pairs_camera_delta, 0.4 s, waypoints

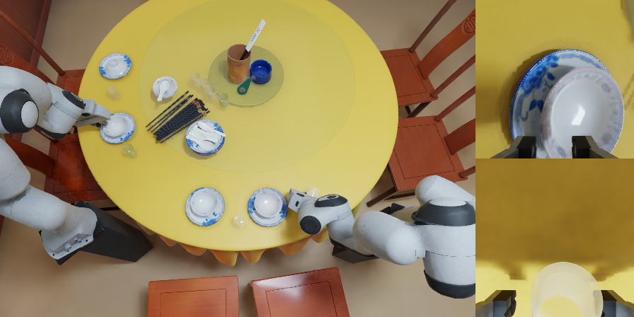R 315 165 1268, 26 -20 94, -91 -37 17, 62. L -618 -156 1369, 41 35 84, 91 -13 -39, 28. Camera 1264, -1 -39 -92

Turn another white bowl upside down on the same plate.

R: position x=-5 y=-4 z=+2 rotation rx=+1.6 ry=+0.1 rz=+0.1 grip=-1 | L: position x=+8 y=+5 z=+32 rotation rx=-0.4 ry=-0.6 rz=+0.5 grip=+1
